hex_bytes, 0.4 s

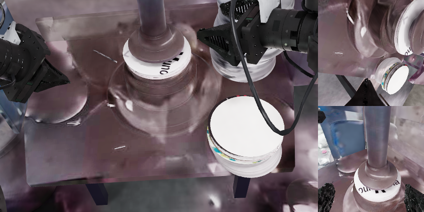R 59 427 480, -81 28 52, 55 4 83, 75. L -207 499 440, 51 80 33, 66 -60 45, 0. Camera 705, -6 80 60, 100 8 0

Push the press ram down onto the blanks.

7FA7FF7FE80080080032E800800800800800800FFF
